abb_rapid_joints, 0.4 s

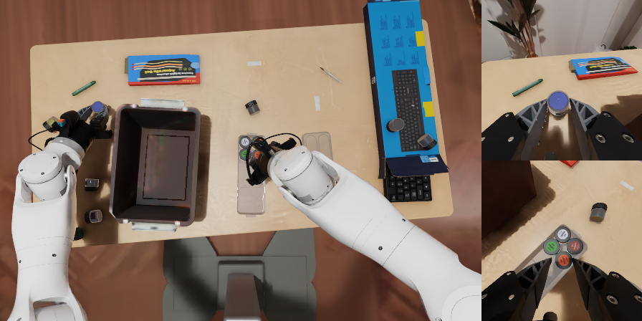R joints -2 -65 -30 -74 104 38 -5, 524 -45 64, 26 27 -93, 69 -72 -2, 37. L joints 45 -55 -52 -32 -41 16 -22, 659 397 47, 79 -14 -60, -16 -99 3, 32. Camera 444 18 875, 9 -1 -100, 0 -100 1
T_ROB_R: MoveAbsJ [-1.5,-65.2,-29.7,-74.3,103.6,37.9,-4.8], vmax, fine, tool0;
T_ROB_R: g_MoveTo 37.4;
T_ROB_L: MoveAbsJ [44.5,-55.3,-51.8,-32.2,-41.1,16.3,-22.1], vmax, fine, tool0;
T_ROB_L: g_MoveTo 31.8;

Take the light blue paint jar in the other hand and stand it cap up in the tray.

T_ROB_R: MoveAbsJ [-1.2,-57.2,-24.6,-77.8,106.3,30.0,5.4], vmax, fine, tool0;
T_ROB_R: g_MoveTo 49.8;
T_ROB_L: MoveAbsJ [48.1,-46.8,-62.0,-51.2,-55.5,37.0,-22.0], vmax, fine, tool0;
T_ROB_L: g_MoveTo 0.0;
